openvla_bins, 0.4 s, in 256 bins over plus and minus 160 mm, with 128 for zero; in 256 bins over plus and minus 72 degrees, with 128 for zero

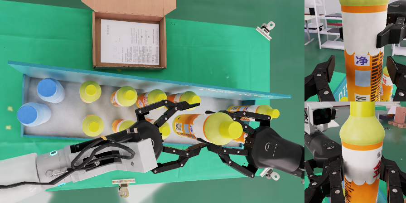R 101 47 476, -92 -34 -21, 32 -94 12, 47. L 96 45 517, 93 -25 26, 24 97 4, 75. Camera 889, 26 -3 -96

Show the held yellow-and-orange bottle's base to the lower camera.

128 128 128 128 128 128 75 128 128 128 127 128 128 76
